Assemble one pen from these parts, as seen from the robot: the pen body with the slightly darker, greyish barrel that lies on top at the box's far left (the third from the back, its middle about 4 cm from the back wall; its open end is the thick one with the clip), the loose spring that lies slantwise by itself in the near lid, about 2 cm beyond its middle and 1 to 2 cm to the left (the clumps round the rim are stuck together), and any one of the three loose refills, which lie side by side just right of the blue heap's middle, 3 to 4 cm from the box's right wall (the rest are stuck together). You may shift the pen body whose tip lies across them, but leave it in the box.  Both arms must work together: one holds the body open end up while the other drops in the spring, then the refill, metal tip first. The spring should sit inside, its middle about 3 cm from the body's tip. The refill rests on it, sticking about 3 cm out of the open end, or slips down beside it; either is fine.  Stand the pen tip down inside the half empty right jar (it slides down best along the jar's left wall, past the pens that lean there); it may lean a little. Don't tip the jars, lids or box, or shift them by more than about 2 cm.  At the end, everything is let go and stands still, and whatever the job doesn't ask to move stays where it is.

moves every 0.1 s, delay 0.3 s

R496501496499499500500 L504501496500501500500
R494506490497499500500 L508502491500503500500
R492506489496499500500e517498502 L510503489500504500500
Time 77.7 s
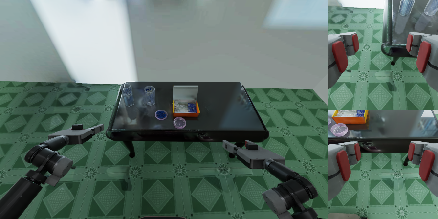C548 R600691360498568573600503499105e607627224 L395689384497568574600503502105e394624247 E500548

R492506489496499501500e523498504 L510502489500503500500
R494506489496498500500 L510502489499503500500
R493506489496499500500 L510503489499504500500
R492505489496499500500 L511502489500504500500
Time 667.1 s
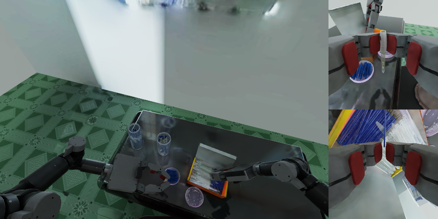C548 R569721328454586523415465461017e625619246 L507691310593537495494500400013e408612270 E500548

Le503506491
Le502506491
Le502506491
Le502506491
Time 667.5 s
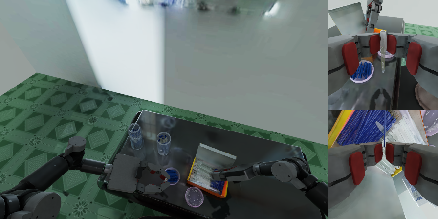C548 R569721328454586523415465461018e625619246 L507691310593538495494500400013e408612270 E500548

Le503506491
Le503506491
R499501500 Le504506491
R499502500 Le503506491
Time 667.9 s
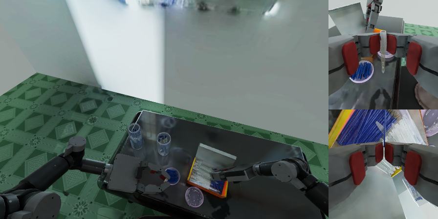C548 R569721328454586523415465461015e625619246 L507690309593537495494500400013e408612270 E500548

R499502501 Le502506491
R499502501 Le502506491
R499502501 Le503506491
R499502500 Le503506491
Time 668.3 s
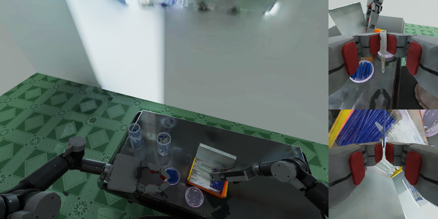C548 R569721328454586523415464462015e624619246 L507691309593538495494500400013e408612270 E500548

R499502500 Le504506491
R499502501 Le504506491
R498502501 Le503506491
R500500500
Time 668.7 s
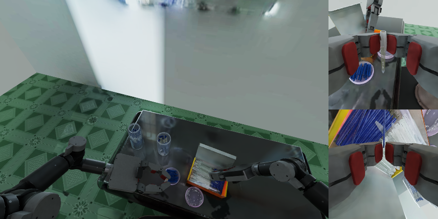C548 R568722328454586523415464462017e624619246 L507690310593537495494500400013e408612271 E500548

R500500500
hold
hold
Le503506490
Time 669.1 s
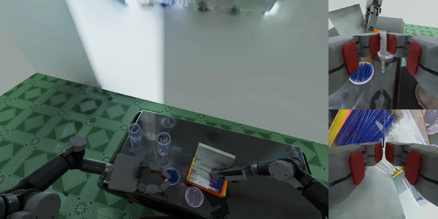C548 R568722329454586523415464462017e624619247 L508690309593537495494501400013e408612271 E500548

Le503506490
Le502506491
Le502506491
Le502506491
R500500500500500500496 Le502506491
